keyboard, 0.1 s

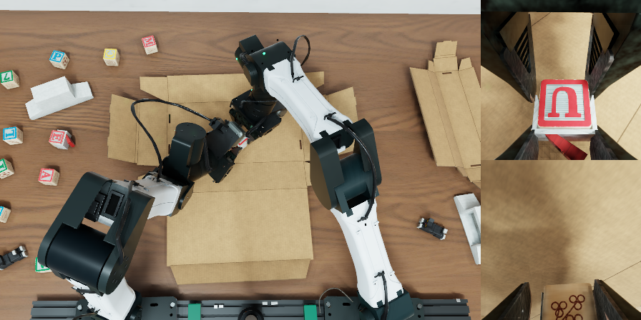R 32 862 356, -25 94 -22, 66 0 -75, 43. L 3 857 324, 59 58 56, 68 1 -73, 36. Camera 903, 2 95 32, 100 -2 0

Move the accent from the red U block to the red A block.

R> d2 r1 s2 x1 L> x7
